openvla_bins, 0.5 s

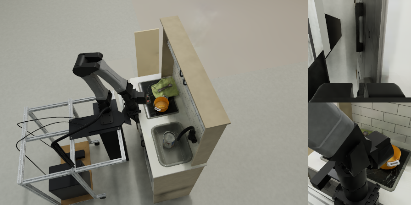R -107 109 1348, 9 54 83, 97 -24 5, 0. Camera 1135, 0 -57 -82

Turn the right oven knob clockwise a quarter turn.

128 132 133 127 129 128 0
